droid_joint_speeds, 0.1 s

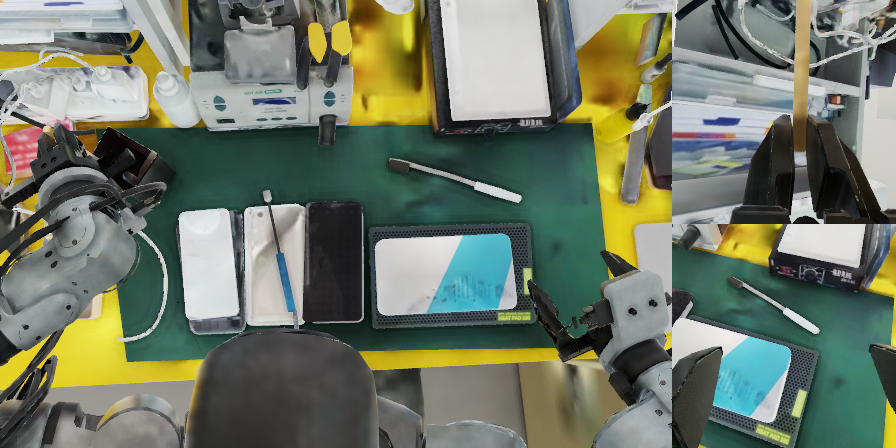R joints 11 -37 -68 -49 15 74 83, 171 -277 183, 74 32 -59, 38 -93 -4, 82. L joints -107 104 -91 -46 48 10 -81, 291 258 231, 70 47 -53, -58 81 -4, 8. Camera 134 -5 854, 12 -3 -99, 3 -100 3

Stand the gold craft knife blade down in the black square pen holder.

[0.00, 0.00, 0.00, 0.00, 0.00, 0.00, 0.00, 0.00, 0.63, -0.24, -0.41, -0.04, 0.69, 0.68, 0.17, 1.00]
